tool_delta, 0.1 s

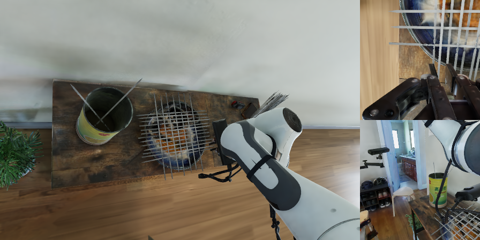R 511 645 120, 4 100 -7, -19 8 98, 18. Camera 769, 47 84 27, 87 -49 0

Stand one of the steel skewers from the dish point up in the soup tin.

R500506525502500499499
